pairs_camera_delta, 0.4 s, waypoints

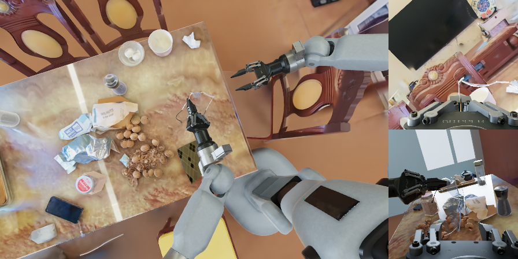R 156 -175 858, -93 33 18, -26 -91 33, 54. L -21 -105 827, -34 -91 26, 76 -10 64, 2. Camera 1102, 0 -9 -100

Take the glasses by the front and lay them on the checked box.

R: position x=-23 y=+11 z=+4 rotation rx=-0.9 ry=-2.7 rz=-3.5 grip=-1 | L: position x=+1 y=+1 z=-12 rotation rx=+1.9 ry=-4.0 rz=+4.1 grip=-2
